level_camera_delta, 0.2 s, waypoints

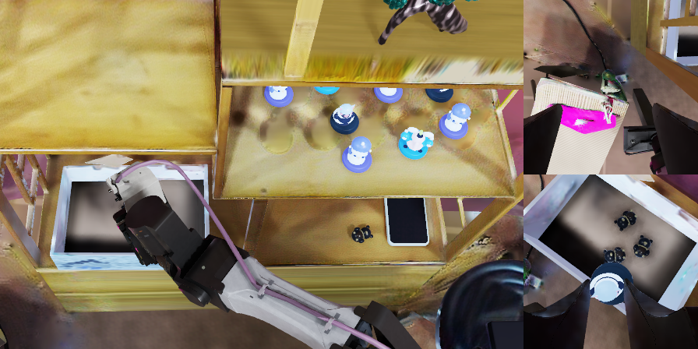R -100 1002 385, -49 60 64, 79 -2 62, 32. L -410 858 376, 2 89 45, 100 -3 1, 87. Camera 1166, 8 90 44, 100 -9 0

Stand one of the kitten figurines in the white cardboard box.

R453525546502499502482 L500500500500500500500
